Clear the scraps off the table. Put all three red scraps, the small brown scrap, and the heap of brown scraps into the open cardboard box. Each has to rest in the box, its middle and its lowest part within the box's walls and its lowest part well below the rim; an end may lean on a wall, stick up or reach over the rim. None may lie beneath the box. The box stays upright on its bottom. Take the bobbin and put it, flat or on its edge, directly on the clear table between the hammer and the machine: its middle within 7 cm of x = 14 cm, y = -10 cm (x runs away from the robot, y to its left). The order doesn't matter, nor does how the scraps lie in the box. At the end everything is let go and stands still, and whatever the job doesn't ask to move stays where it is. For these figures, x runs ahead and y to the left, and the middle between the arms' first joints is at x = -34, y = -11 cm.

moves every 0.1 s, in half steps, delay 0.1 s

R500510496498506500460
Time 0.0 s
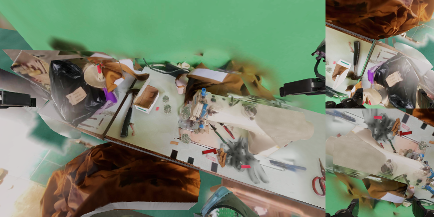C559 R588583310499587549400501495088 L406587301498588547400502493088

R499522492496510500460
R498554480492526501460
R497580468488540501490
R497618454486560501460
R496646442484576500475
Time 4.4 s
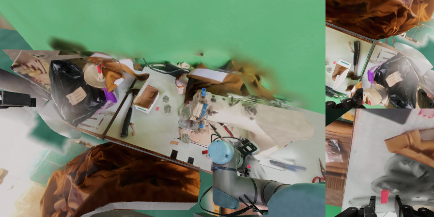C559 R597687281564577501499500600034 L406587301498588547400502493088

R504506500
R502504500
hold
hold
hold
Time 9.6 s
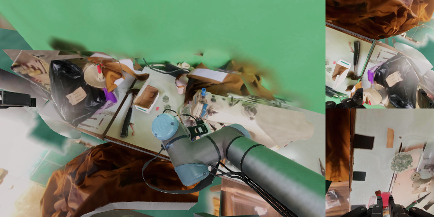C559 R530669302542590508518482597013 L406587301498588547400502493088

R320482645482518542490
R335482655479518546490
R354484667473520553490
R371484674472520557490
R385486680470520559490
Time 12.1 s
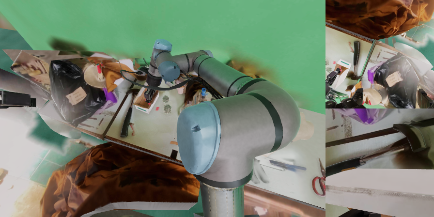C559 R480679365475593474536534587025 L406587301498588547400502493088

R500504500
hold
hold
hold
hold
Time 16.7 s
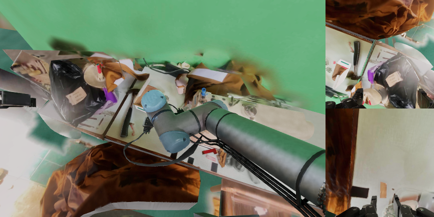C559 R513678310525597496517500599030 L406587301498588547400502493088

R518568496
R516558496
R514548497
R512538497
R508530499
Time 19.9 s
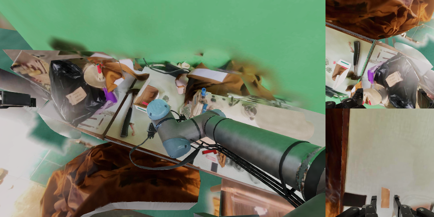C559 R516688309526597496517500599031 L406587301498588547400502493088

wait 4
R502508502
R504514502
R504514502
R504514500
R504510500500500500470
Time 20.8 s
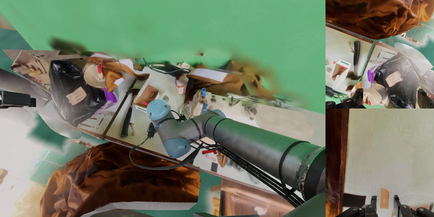C559 R516688309525597496517500599031 L406587301498588547400502493088

R504506500500500500470
R504504500500500500470
hold
R500500500
R500500500500500500504
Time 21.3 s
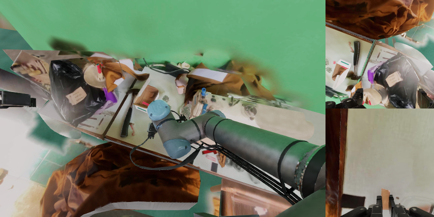C559 R516689309525597496517499599014 L406587301498588547400502493088

R498490498
R497480494
R497472492
R495462492
R496466496
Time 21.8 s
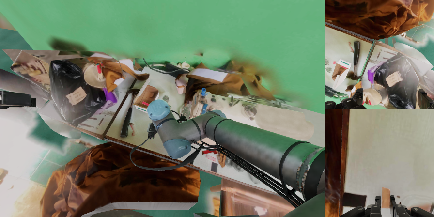C559 R516687308525597496517500599018 L406587301498588547400502493088

R496474498
R496482500500500500483
R498488500500500500483
R498490500500500500483
R498494500
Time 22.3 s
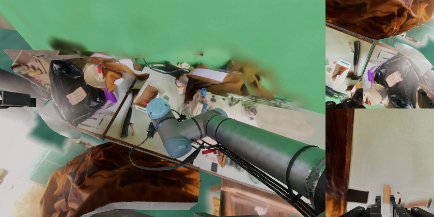C559 R516685308525597496517500599004 L406587301498588547400502493088

R498496500
hold
hold
hold
hold
R500504502500500500526
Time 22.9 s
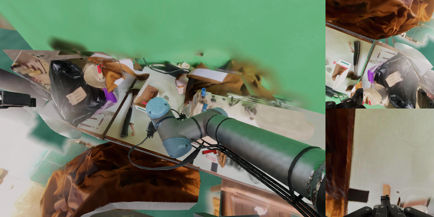C559 R515684308525597496517500599000 L406587301498588547400502493088

R502508502500500500526
R502512504500500500526
R504518504500500500526
R504520502500500500512
R506520501
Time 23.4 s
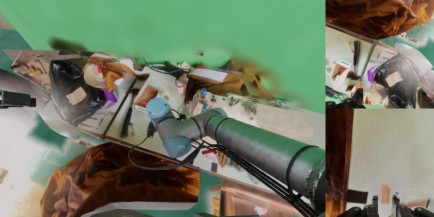C559 R515685309525597496517499599026 L406587301498588547400502493088

R504516502
R504514502
R504510500
R504508500
R504506500
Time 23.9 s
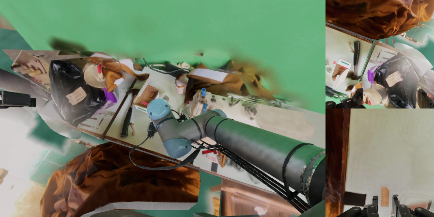C559 R516687309525597497517499599026 L406587301498588547400502493088

R502504500
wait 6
R502502500
R502506500
R502508500500498500500
R500508500
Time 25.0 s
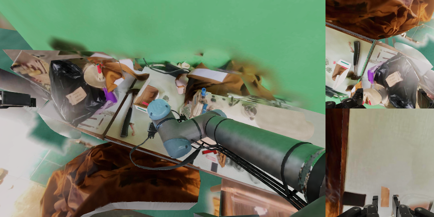C559 R516688309525597496517499599026 L406587301498588547400502493088

R500508500
R500506500
R500506500
R500504500
hold
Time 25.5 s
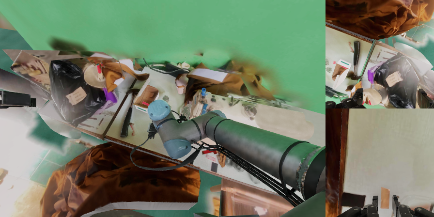C559 R516689309525597496516500599026 L406587301498588547400502493088

hold
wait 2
R500500500500500500474
R500500500500500500474
R500500500500500500474
hold
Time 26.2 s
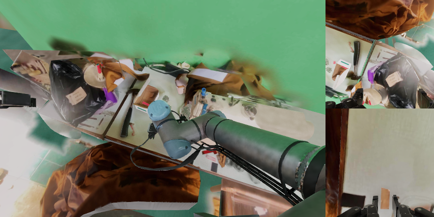C559 R516689309525597496516499599014 L406587301498588547400502493088

R500500500500500500486
R500500500500500500486
R500500500500500500486
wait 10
R492488501
R486476501
R465452514
R448430525500504504490
R427414558497508512490
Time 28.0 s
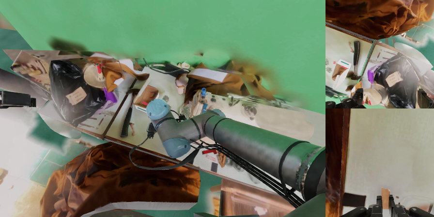C559 R514686310525597496516500599014 L406587301498588547400502493088

R410402587496514519490
R404400622491520531490
R400402649488524539490
R404416668484528546490
R408430682481530552490
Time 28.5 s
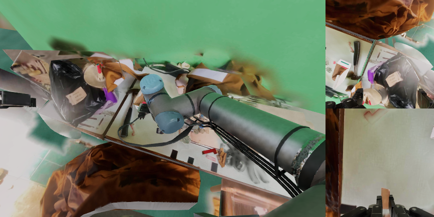C559 R499671329509599489526508596014 L406587301498588547400502493088

R414448682479528552490
R419464679479528552490
R426482662481524546490
R432496647480522542490
R440516621483518534490
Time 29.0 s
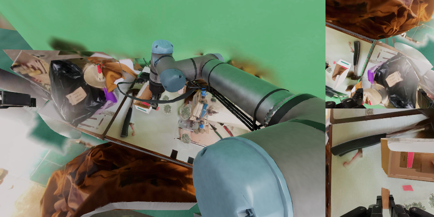C559 R488666352484597480534524591014 L406587301498588547400502493088

R448532600487514527490
R457550571490510519490
R467566548493506513490
R475566529497504506490
R482560518
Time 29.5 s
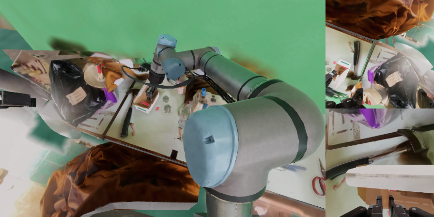C559 R481673364471593476536534587014 L406587301498588547400502493088

R487548511
R491536507
R492526503
R494518501
R494512501500500500514
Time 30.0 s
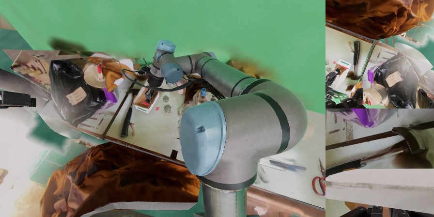C559 R480679366471593476536534587014 L406587301498588547400502493088

R496508498500500500511
R496504498500500500511
R496502498500500500511
R498502498500500500505
hold
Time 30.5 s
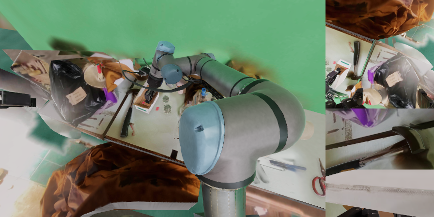C559 R479679365471593476536534587024 L406587301498588547400502493088

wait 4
R502486500
R504474500
R510446495
R516418494
R528410483504496496500
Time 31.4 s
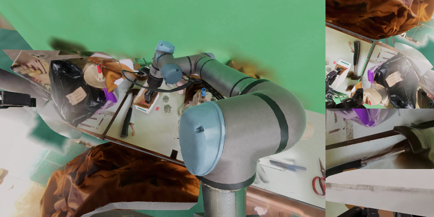C559 R480677365471593476536534587025 L406587301498588547400502493088

R540414474507494491500
R559430448512486481500
R575448424517480470500
R592468396522472458511
R602484377525466447511
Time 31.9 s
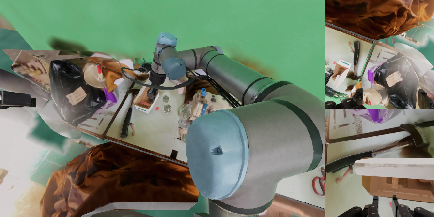C559 R487667357481596479533527590025 L406587301498588547400502493088

R609496364526460439511
R610504356523458433511
R610510354521454430500
R610512352519454428500
R612516354515454426500
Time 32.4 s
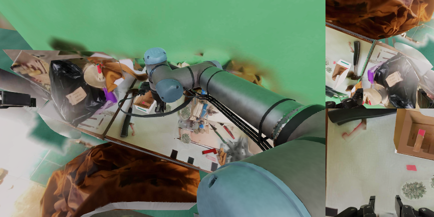C559 R503668336517598490518507598036 L406587301498588547400502493088

R616518356513454426500
R625520359511458429500
R635522362509460431500
R638524370508464437500
R638526376506466439500
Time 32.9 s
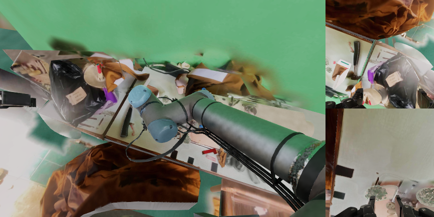C559 R522672314553585503497498600036 L406587301498588547400502493088

R624528391505472447500
R611530406503476453500
R589526427502482464500
R571522443501486472500
R550516459502490480500
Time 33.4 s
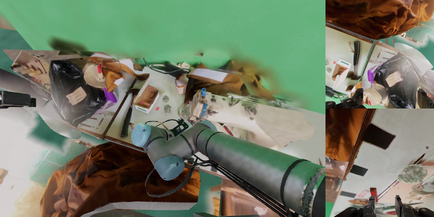C559 R539677300571569512484499599036 L406587301498588547400502493088

R535512470501494486500
R522508482501496490500
R515506486501498494500
R509504493
R506502495
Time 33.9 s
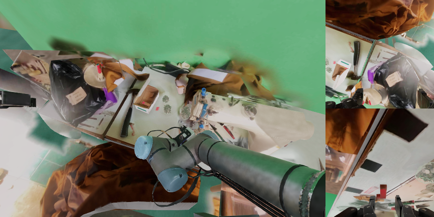C559 R543678296575565515481500598036 L406587301498588547400502493088

hold
hold
hold
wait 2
L509506505498504502460
L515514509498508504460
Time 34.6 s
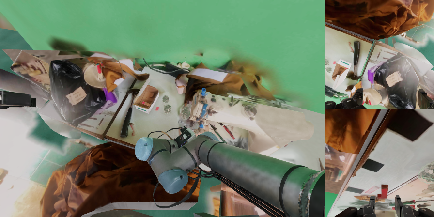C559 R544678295575564515481499598036 L406587301498588547400502493088

L538534522495518511460
L560554534492528517490
L589580549486544523473
L613600563483554528488
L630616571479564532500
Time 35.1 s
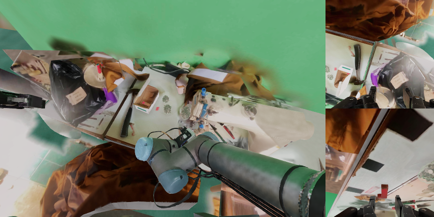C559 R544678295575564515481499598036 L414594306498590543400494507048

L640626576479568532500
L646630578477572532500
L648632578477574532500
L650634577477576530500
L651634579477576530500
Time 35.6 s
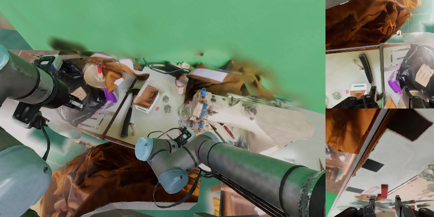C559 R544678295575564515481499598036 L435613318497594534412481544046

L651634579477578528500
L651632581477578526500
L651632581476578522500
L651634583476578521500
L649634584476578519500
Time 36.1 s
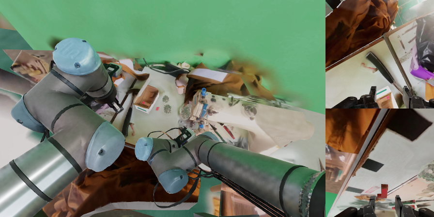C559 R544678296575564515481499598036 L457633330495597523440478577046

L649634584474578519500
L645636586474578517500
L644638590473580515500
L632638591473578513500
L620636595475574511500
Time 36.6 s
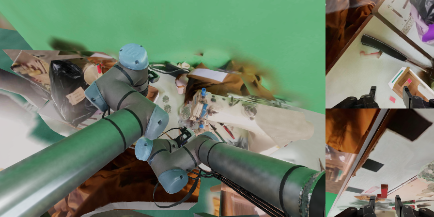C559 R544678295575564515481499598036 L479653343493599512478486596046

L599626589477566508500
L583614582480558506500
L563594566482546504500
L546576554486536503500
L530556539490524503500
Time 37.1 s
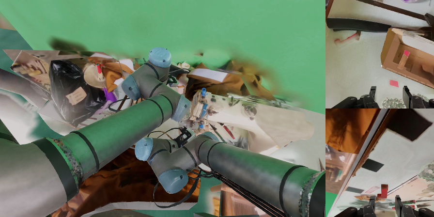C559 R544678295575564515481499598036 L492670355492600504509497600046

L521540528492518501500
L514528519496512500500
L509520513496508500500
L505512508
L502508504
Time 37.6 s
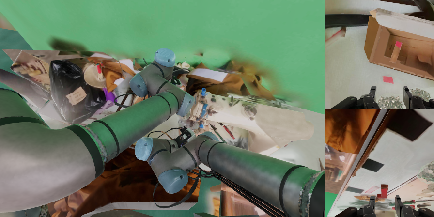C559 R544678295575564515481499598036 L495675358491600502516500599046

L500504502
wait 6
L500508500
L500514500
L498534500
L496552498
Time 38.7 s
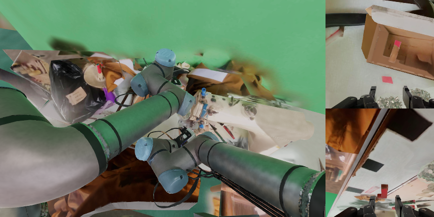C559 R544678295575564515481499598036 L495676359491600501517500599046

L494562499500502500500
L494566499
L494560499
L494552499
L496542498
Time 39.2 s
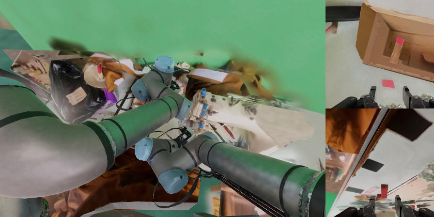C559 R544678295575564515481499598036 L494685359491600501518500598046

L496534498
L498526498
L498520498
L498516500
L498512500
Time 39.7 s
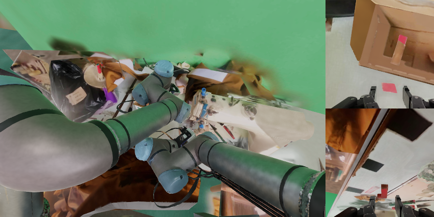C559 R544678295575564515481499598036 L494689359491600501518500598046

L498508500
L500506500
L500504498
L500504498
L500504498
L500504498
L500504498
L500504498
L500504498
L500504498
L500500498
L500496498
L500496498
L500496498
L498496498500500500460
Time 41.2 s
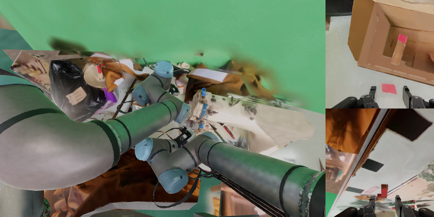C559 R544678296575564515481499598036 L494690359492600501518500598047

L500496498500500500460
L500496498500500500460
hold
L498494496500500500468
L498494496500500500476
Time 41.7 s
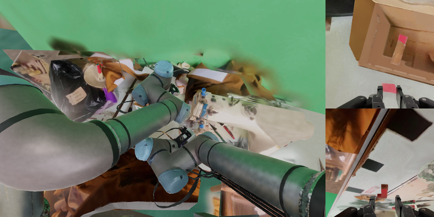C559 R544678296575564515481499598036 L494689359492600501518500598025

L498494496500500500476
L498496498500500500476
L500496498
L500496500
hold
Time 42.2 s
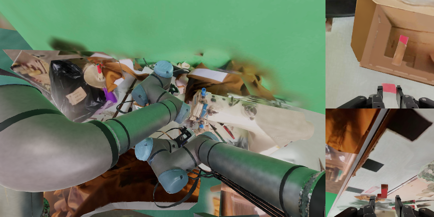C559 R544678296575564515481499598036 L494689358492600501518500598025

hold
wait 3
L500488500
L500474500
L500442502502504504490
L501414506505508508490
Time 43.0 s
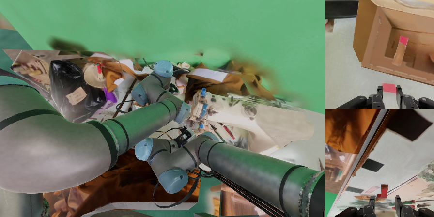C559 R544678296575564515481499598036 L494687358492600501518501598025

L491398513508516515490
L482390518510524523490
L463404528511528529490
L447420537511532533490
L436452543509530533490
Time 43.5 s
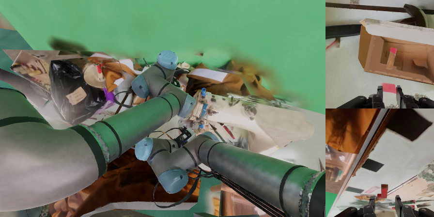C559 R544678296575564515481499598036 L490673361482598507528499596022

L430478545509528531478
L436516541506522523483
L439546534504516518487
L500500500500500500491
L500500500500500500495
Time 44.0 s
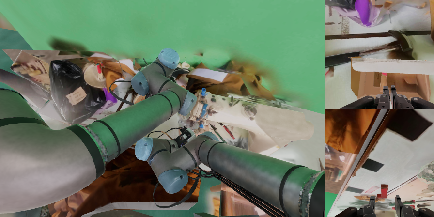C559 R544678296575564515481499598036 L481672366471595513539499592001

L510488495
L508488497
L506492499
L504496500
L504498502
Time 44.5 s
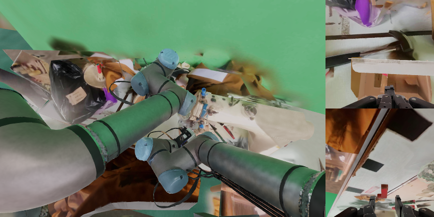C559 R544678296575564515481499598036 L482670366471595513538499592001

L502498502
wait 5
L510498495498500496540
L517494490497500492540
L540492478492502481540
L559490468487504473540
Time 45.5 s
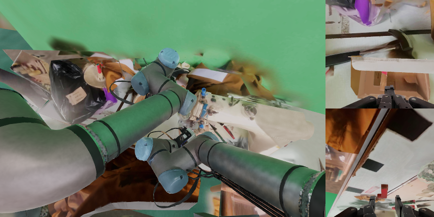C559 R544678296575564515481499598036 L484670365473596512538499592015

L569504463484504465532
L570518461482504460516
L559530466482504464506
L544536474485504467506
L530532481487504475500
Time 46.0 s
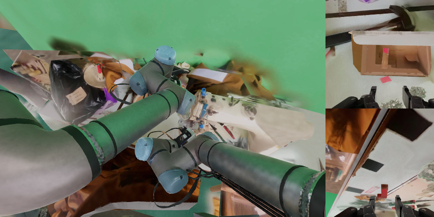C559 R544678296575564515481499598036 L494671360492600504540499592047

L519532486490502483500
L511524491493502489500
L505520493495500492500
L502514496
L500512498
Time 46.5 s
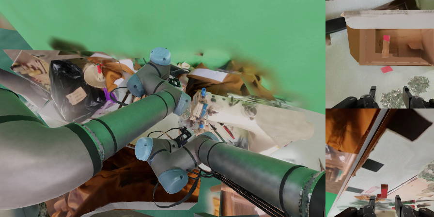C559 R544678296575564515481499598036 L497675358500600500541500591047

L498508498
L498506500
L496506500
L496506500
L496506500
L498504500
hold
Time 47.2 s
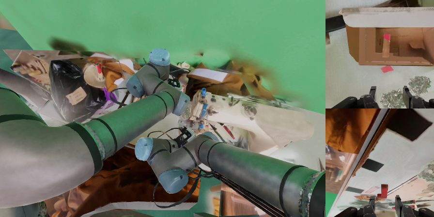C559 R544678295575564515481499598036 L497676358500600500541500591047

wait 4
L498506500
L494512501
L488530503
L480548506
L479556508
L477562508
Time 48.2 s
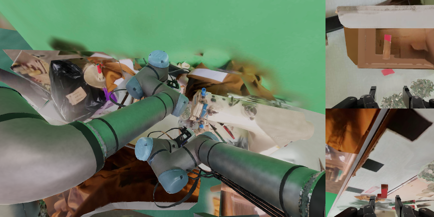C559 R544678295575564515481499598036 L495680359500600500541500591047

L479556508
L481548508
L482538506
L484530506
L488522505
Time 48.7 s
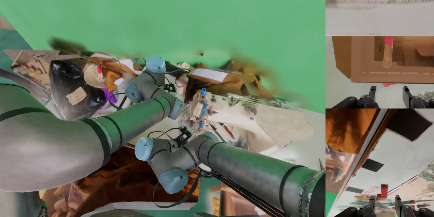C559 R544678295575564515481499598036 L492687360500600500541500591047

L490516505
L490512503
L492508503
L494506503
L496504502
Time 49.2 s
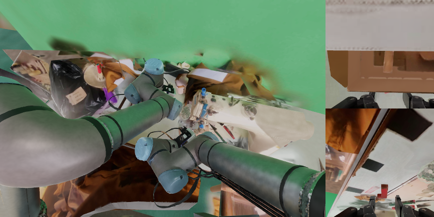C559 R544678295575564515481499598036 L491689360500600500541500591047

hold
hold
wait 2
L500498500500500500460
L500498500500500500460
L500498500500500500460
